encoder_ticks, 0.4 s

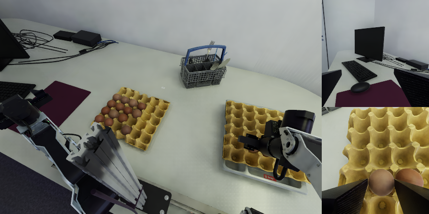R joints -5 63 37 -34 -4 -6, 269 -304 122, 48 3 -88, 4 -100 -1, 43. L joints 74 18 4 14 2 -3, 89 539 225, 34 94 -2, 94 -34 2, 88. Camera -61 -66 627, 58 22 -79, 35 -94 0
1992,2763,2473,1663,2000,1985,43,2885,2250,2089,2203,2069,2018,88

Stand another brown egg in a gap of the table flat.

1989,2735,2588,1531,1998,1982,38,2885,2250,2089,2203,2069,2018,88
